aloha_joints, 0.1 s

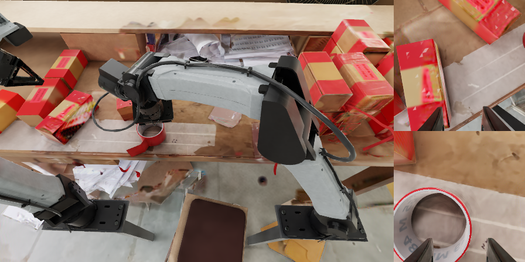R joints 66 133 122 -62 20 53, 266 139 107, 42 10 -90, 18 -98 -3, 40. L joints 38 85 90 -84 28 65, 268 420 251, 42 -26 -87, -50 -86 2, 30. Camera -82 1 553, 56 3 -83, 3 -100 -1
[0.662, 1.484, 1.568, -1.461, 0.483, 1.136, 0.30, 1.151, 2.328, 2.131, -1.089, 0.354, 0.920, 0.41]

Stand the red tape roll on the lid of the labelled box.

[0.662, 1.484, 1.568, -1.461, 0.483, 1.136, 0.31, 1.158, 2.348, 2.132, -1.117, 0.370, 0.933, 0.40]
